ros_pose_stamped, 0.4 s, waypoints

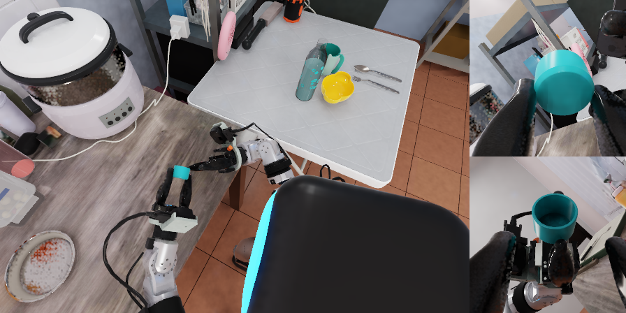R 253 -179 209, 62 67 41, 65 -15 -74, 57. L 279 -143 222, 8 -96 26, -74 -23 -63, 33. Camera 104 26 697, 14 -46 -88, -96 -28 0
right_pose: {position: {x: 0.2530, y: -0.1793, z: 0.2094}, orientation: {x: -0.544, y: 0.033, z: -0.527, w: 0.652}}
right_gripper: {position: 0.0572}
left_pose: {position: {x: 0.2789, y: -0.1426, z: 0.2219}, orientation: {x: 0.279, y: -0.541, z: 0.734, w: 0.300}}
left_gripper: {position: 0.0335}

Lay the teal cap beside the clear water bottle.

right_pose: {position: {x: 0.2729, y: -0.1548, z: 0.2274}, orientation: {x: -0.548, y: 0.030, z: -0.527, w: 0.649}}
right_gripper: {position: 0.0560}
left_pose: {position: {x: 0.2793, y: -0.1420, z: 0.2211}, orientation: {x: 0.280, y: -0.541, z: 0.734, w: 0.299}}
left_gripper: {position: 0.0000}
